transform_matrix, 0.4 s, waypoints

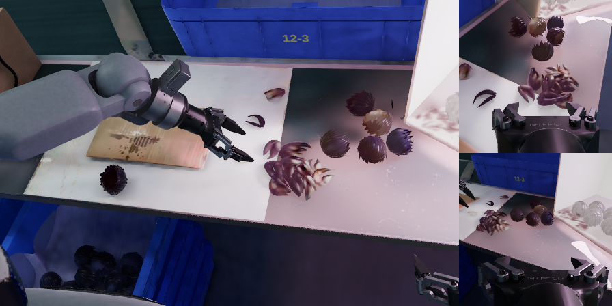R 299 -336 154, 78 24 -58, 28 -96 -1, 102. L 533 16 79, 11 -62 -78, -92 -36 16, 82. Camera -5 -186 858, 54 25 -81, 15 -97 -20
right matrix: 0.562 0.281 0.778 0.299 0.154 -0.960 0.236 -0.336 0.813 -0.013 -0.583 0.154; gripper: 0.102
left matrix: 0.374 -0.921 0.108 0.533 -0.698 -0.356 -0.622 0.016 0.611 0.157 -0.776 0.079; gripper: 0.082

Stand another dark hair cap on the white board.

left matrix: 0.378 -0.925 0.039 0.580 -0.701 -0.314 -0.640 -0.132 0.604 0.215 -0.767 0.061
